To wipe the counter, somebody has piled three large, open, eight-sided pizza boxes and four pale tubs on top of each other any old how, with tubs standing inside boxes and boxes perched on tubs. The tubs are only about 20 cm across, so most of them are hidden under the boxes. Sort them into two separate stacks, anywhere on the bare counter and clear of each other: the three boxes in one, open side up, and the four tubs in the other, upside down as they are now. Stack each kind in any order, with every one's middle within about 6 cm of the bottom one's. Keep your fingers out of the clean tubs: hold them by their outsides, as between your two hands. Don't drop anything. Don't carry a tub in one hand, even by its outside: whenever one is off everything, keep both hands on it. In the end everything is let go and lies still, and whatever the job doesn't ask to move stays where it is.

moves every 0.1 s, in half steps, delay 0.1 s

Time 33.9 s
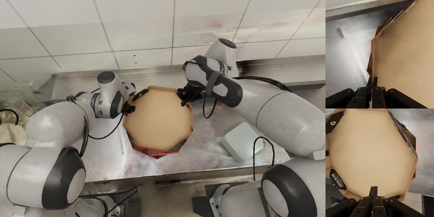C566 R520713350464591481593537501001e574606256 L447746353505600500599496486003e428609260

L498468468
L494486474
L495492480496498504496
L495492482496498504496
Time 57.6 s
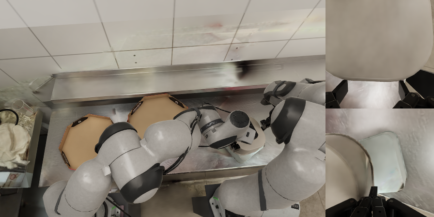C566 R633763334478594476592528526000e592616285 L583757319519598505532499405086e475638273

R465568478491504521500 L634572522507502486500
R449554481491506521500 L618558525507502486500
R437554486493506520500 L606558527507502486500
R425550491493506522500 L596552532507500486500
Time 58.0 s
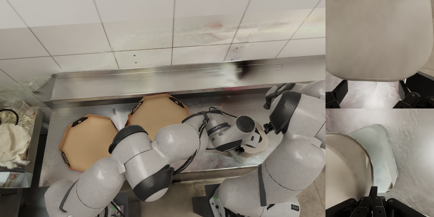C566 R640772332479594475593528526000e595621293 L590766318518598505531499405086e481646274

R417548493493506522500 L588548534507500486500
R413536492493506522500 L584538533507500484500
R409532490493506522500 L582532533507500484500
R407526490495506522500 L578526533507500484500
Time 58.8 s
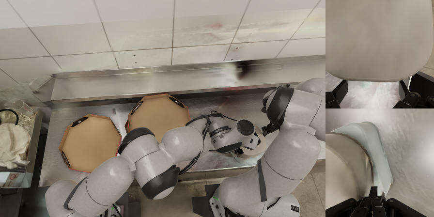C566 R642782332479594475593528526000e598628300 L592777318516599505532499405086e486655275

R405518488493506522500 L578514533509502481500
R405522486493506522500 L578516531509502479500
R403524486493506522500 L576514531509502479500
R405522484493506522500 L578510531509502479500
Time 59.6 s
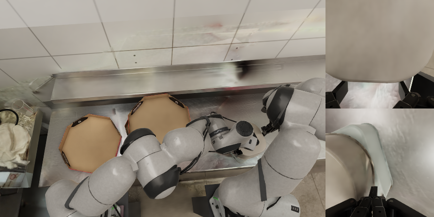C566 R642783333478594475593528526000e598629300 L592780318516599505532499405086e487657275

R405518482493504520500 L578496531509502479500
R405518482493504522500 L578496531509502479500
R405518482493504522500 L578496531509502479500
R405520482493504522500 L578510531509502479500
R405520482491504521500 L578524531509502479500
R429516486491504521500 L558522522509502479500
R453512493491504521500 L537516516509502479500
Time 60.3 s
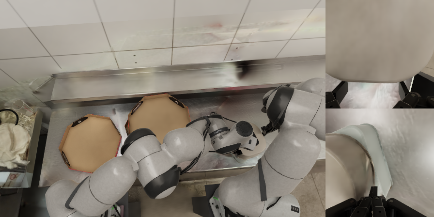C566 R642784333478595476593528526000e599629301 L592782318516599504532499405086e487658275

R480506497491504521500 L512506505509502479500
R504500504493504520500 L484502495507502484500
R510466505493504518500 L467476492505502490500
R519434513497504514500 L453450491
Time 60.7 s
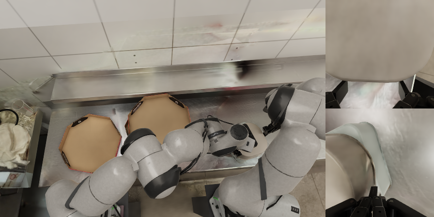C566 R644784333476593474592531525000e600630301 L594783317523597507532499405086e487658275

R509406515499504510500 L444418498
R497388512499502508500 L440394504
R469396510500504506500 L424400509498500506500
R444412510498506504500 L406418508497498508500
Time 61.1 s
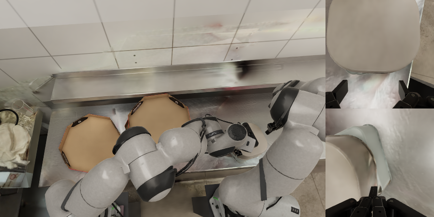C566 R646777334472592473590535524001e601629299 L593773316527596509531500405086e483649274

R424430507498508504500 L390444509495498510500
R412442502496508502500 L382462508493498510500
R408448500496510502500 L378474508493498512500
R406450500496510502500 L378478506493500510500
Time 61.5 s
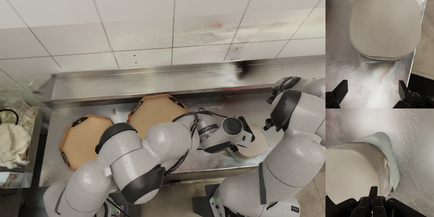C566 R638767337470592474590536524001e597623294 L581760320525596510534501406086e474636272

R406450502498510502500 L380480504491498511500
R406450502498510502500 L380480504491496511500
R406450504498510502500 L382482504493496508495
R406450504498512502500 L382484504493494508495
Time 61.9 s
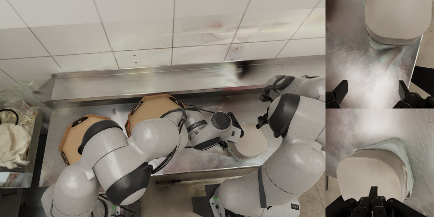C566 R626763339470592474591536522001e592618289 L567756322522597509537501407086e466628271

R404450504498512502500 L384486503493492508494
R404452504498512502500 L386486503493492508500
R404452504500512502500 L386486503493490508500
R404454506500512502500 L386486505492488506500
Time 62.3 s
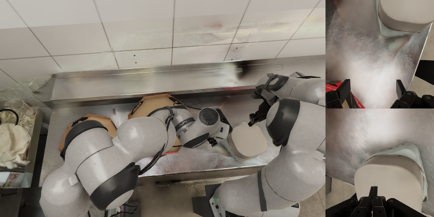C566 R616759341469592474591536520001e588615285 L554754324519598509542500409079e459623269

R404454506500512502500 L386488505492486506500
R402456508500512502500 L388488505492486506500
R402456508500514504500 L388490505492484506500
R402458510500514504500 L390490507492484506500
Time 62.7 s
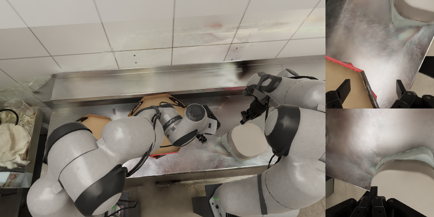C566 R602755342470592474592536518001e585612280 L538751327516598509551499414079e452617266

R402458510502514504500 L388490507492482506494
R402458510502514504500 L388492509493480508494
R402458510502514504500 L386492509493478508494
R402460510500514504500 L388492509492476506500
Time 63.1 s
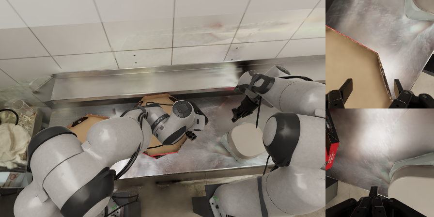C566 R590751344469592475592536516001e582610276 L524750329513599508560498420073e446614263

R404460510500514504500 L390490509492472506500
R404462510500514502500 L390490507492470506500
R404462510500514502500 L390490507492468506500
R404460510500514502500 L392490507492466506500
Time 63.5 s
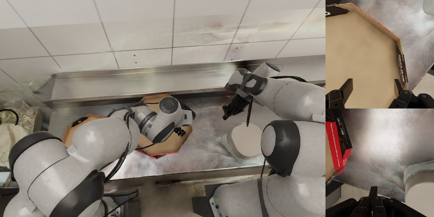C566 R577747346468592476592536514001e580609272 L510749332511599508570498429073e441611259

R406460510502514504500 L392490507490466505500
R407462512502514504500 L394490507490464505500
R409462512502514504500 L394490507490462505494
R409464512500514502500 L396490507492460505494
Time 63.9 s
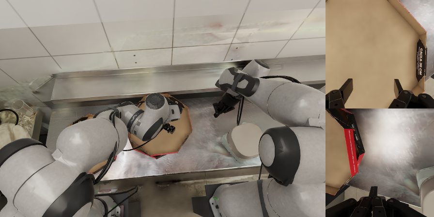C566 R564743348467592477593536511001e577608270 L495748334508599507581497442072e436609256

R409464512500514502500 L396490507492460505494
R407462512500514502500 L398490507492458503500
R407462516500514504500 L396488507490458503500
R407460518500514504500 L396488507490456503500
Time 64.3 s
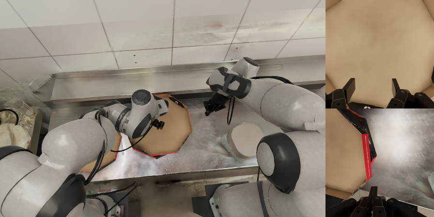C566 R552740349467592478593536509001e575608268 L481747337506600506592497460066e432608253

R407460520500514504500 L398488507490454503500
R409460520500512504500 L400488506490454501500
R431468516500512502500 L428492503492466501500
R437470514500512502500 L434492502492468501495
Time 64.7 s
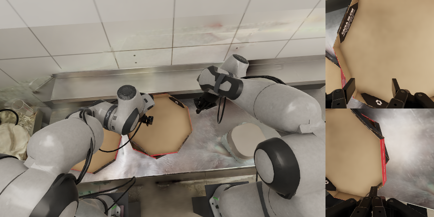C566 R540737351466592479593536507001e573607267 L467745339505600504598496481066e428607251

R443472514498512504500 L442494500492470501495
R443472512498510504500 L444494500492470501500
R451474511498510504500 L454494499494476502500
R455476511498510504500 L458494499494480502500
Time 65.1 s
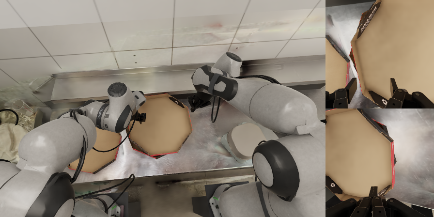C566 R534735353466592480593535505001e572607267 L459745340504600503600496496060e426606250

R458478509498510504500 L464494498494482502500
R462480508498510504500 L464496498494484500500
R464482508498508504500 L466496498494486500500
R464482508498508504500 L466496498494488500500
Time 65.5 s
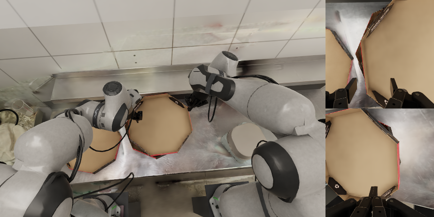C566 R530733353466592480593535505001e572607267 L455744341504600503600496504060e426606249

R465482510498508504500 L470496498494488502500
R465482510498508504500 L472496498494488502500
R469484510498508504500 L476496498496490500500
R474488508498508504500 L480496497496494500500
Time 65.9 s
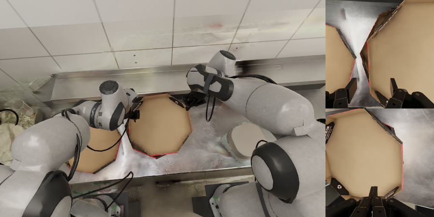C566 R527732353466592481593536504001e571607266 L452744342504600502599495511060e425606249

R478490507498508504500 L484496497
R482490507498508504500 L488496495
R482490505496508502500 L490498495
R482490505496508502500 L490498495
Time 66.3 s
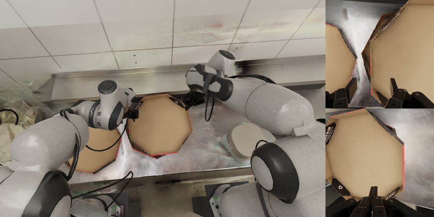C566 R526732354466592481593536504001e571607266 L451744342504600502599495512060e425606249

R484492505498506502500 L492498497
R488494503 L494498498
R494498500
hold
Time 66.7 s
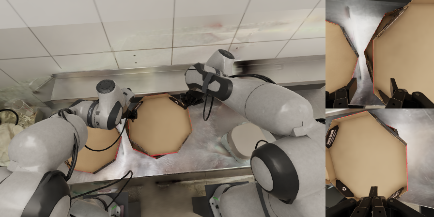C566 R524731354464592482593537501001e571607266 L449744341504600501599496514060e424606249

L504498502
L504500502
hold
hold
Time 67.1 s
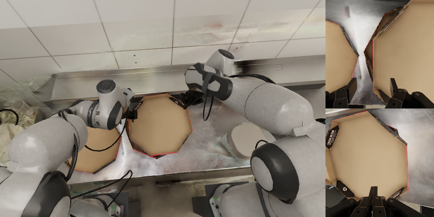C566 R524731354464591482593537501001e571607266 L449744341504600501599496514060e424606248

hold
hold
hold
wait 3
L496526502500500502492
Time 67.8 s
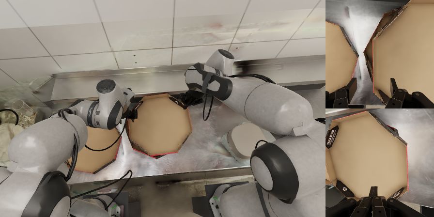C566 R524731354464591482593537501001e571607267 L450743341504600501599496513060e424606248

L494550504500500502492
L492578506500500502488
L493600510502500500495
L495612508502500500490
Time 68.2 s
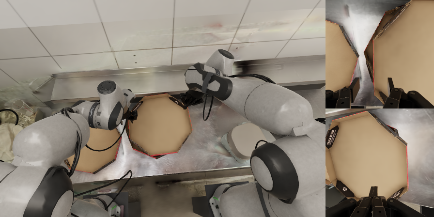C566 R524731355464591482593537501001e571607267 L449746341504600500599496513052e425607251

L496614506502500500494
L498608506502500500489
L500598506502500500494
L500570506502500502460
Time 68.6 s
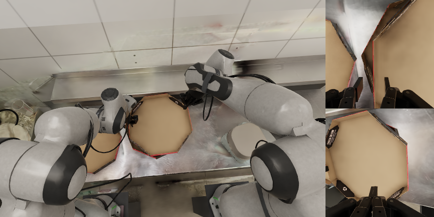C566 R524731354464591481593537501001e571607267 L448763341504600499599496513038e429611264

L501542510504500502465
L501522512504500500467
L503510512506500500476
L503506510504500500486
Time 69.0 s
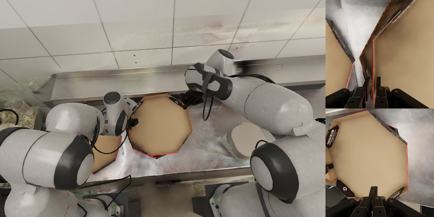C566 R524731354464591481593537501001e571607267 L448769341504600498599496513009e431613270

L501508508504500500495
L502488498
L501468486
L502442472
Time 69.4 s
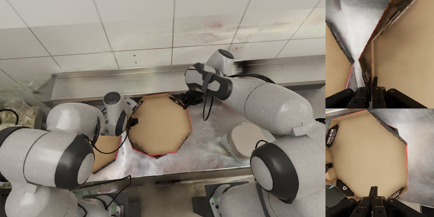C566 R524731354464591481593537501001e571607267 L448769342504600500599496513003e431613270

L503416460
L501424458
L500442462
L496464466
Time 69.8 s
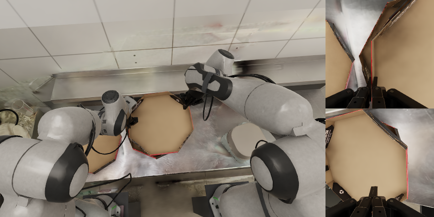C566 R524731354464591481593537501001e571607267 L449763341505600501599495513003e429611264

L496482470
L496488474
L497490478
L499488484
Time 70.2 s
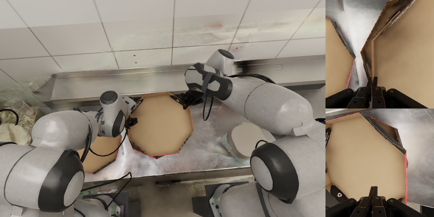C566 R524731354464591481593537501001e571607267 L449760338505600501599495513003e428609260

L499488488
L500492494
L498496498
hold
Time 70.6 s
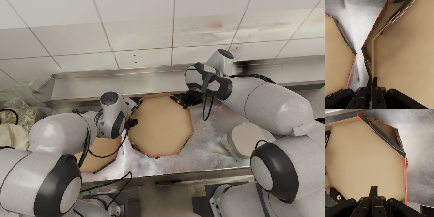C566 R524731354464591481593537501001e571607267 L449758336504600500599496513003e427608258

L496502502
L498504502
L498504502
L500504502
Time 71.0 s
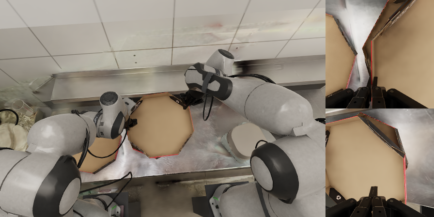C566 R524731354464591481593537501001e571607267 L449758336504600500599496514003e427608257

L500504502
L500504502
L500504502
L500504502
L500504502
L500504502
L500502504
L500502504
L500500504
L500500504
L500500506
L476500502
L450502497
L423502493
L405504486
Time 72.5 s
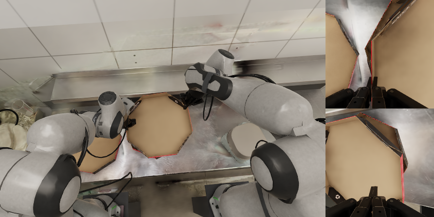C566 R524731354464591481593537501001e571607267 L447759336504600500599496514003e427608258

L399504480
L398500478
L400496478
L402494478
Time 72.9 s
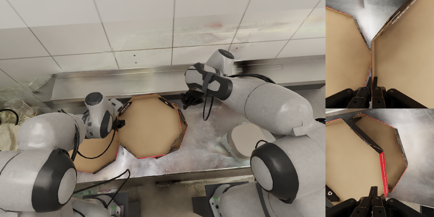C566 R524731354464591481593537501001e571607267 L431761335503600498599497514003e424608258

L404492476
L404492476
L406492476
L406492476
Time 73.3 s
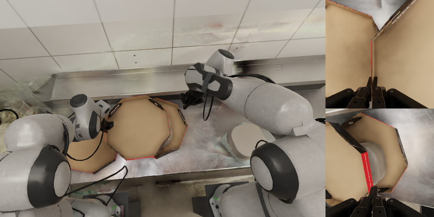C566 R524731354464591481593537501001e571607267 L416761333504600498599497514003e421608257

L406492476
L406492478
L406494478
L408494478
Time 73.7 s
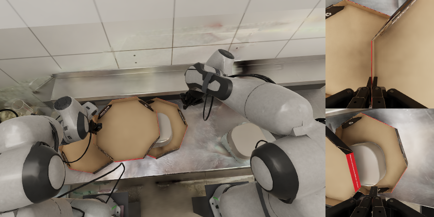C566 R524731354464591481593537501001e571607267 L402761331504600499599497514003e417608257

L407496480
L407496484
L405498486
L405502488
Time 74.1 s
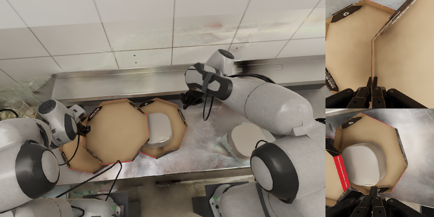C566 R524731354464591481593537501001e571607267 L388761328504600500599496514003e414608256

L405504488
L405506488
L407510488
L409514488
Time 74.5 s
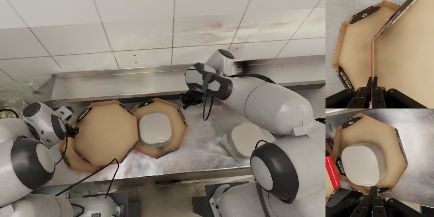C566 R524731354464591481593537501001e571607267 L373761326502600501599498513003e411609258

L411520488
L411526488
L413536490
L415544489
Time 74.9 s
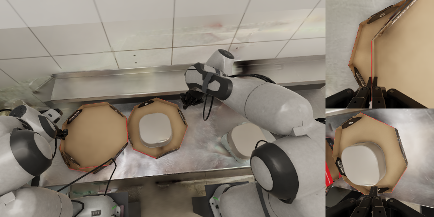C566 R524731354464591481593537501001e571607267 L359763324502600501599498513003e408611263

L423556491
L429566492
L444580498
L454590503
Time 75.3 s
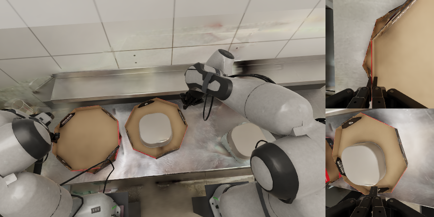C566 R524731354464591481593537501001e571607267 L347770321503600500599497513003e403616271

L470574506
L482572507
L491566509
L495560510
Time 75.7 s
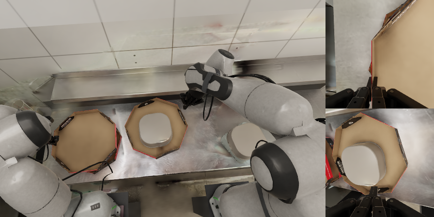C566 R524731354464591481593537501001e571607267 L342780321503600498599497513003e397623280

L497548508
L498542506
L500536506
L500532506
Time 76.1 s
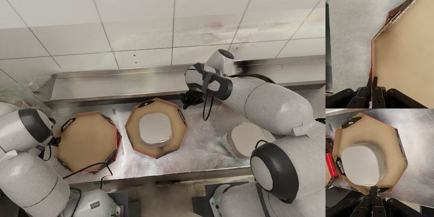C566 R524731354464591481593537501001e571607267 L341786321503600498599497513003e394627284

L502530506
L502524506
L504522504
L504522504
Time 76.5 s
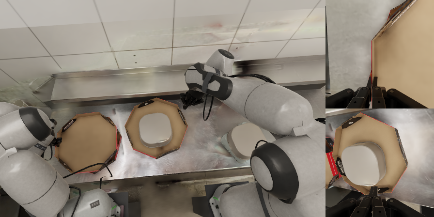C566 R524731354464591481593537501001e571607267 L340790321503600498599497512003e392629286

L504524504
L504522504
L504516504
L504512504
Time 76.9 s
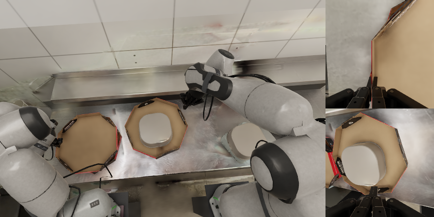C566 R524731354464591481593537501001e571607267 L340792321503600498599497512003e391631287

L506508504
L506508504
L506508504
L504508502
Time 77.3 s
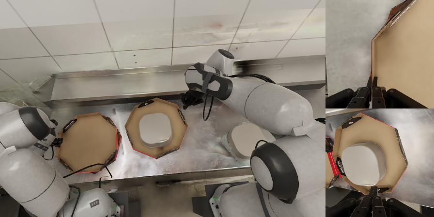C566 R524731354464591481593537501001e571607267 L341793321504600499599497513003e391631287

L504506500
L502504500
L504502500
hold
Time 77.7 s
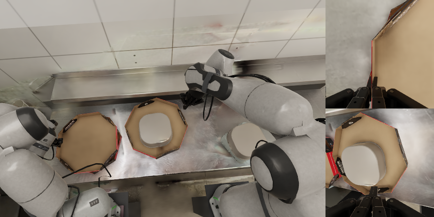C566 R524731354464591481593537501001e571607267 L341793322504600500599496513003e390631286

hold
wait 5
L502502500500500500526
L502502500500500500526
L502502500500500500525
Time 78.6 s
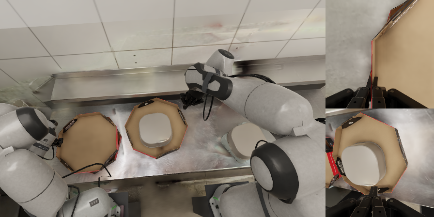C566 R524731354464591481593537501001e571607267 L341794322504600501599496513009e390632287

L496498498500500502516
L492494499500500502507
L492492499
L494492498
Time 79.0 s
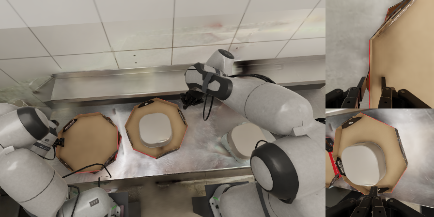C566 R524731354464591481593537501001e571607267 L342794322504600500599496513029e389632287

L494492498
L494492498
L496492498
L498494500
L502494500
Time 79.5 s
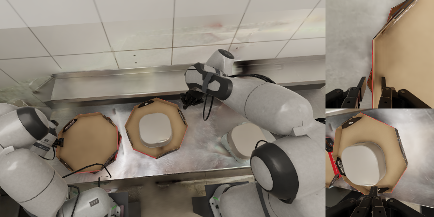C566 R524731354464591481593537501001e571607267 L341794322504600500599496513029e389632287

L504466500500500500510
L504438500500502498510
L508418497500502498508
R498506498 L532420502500516498500
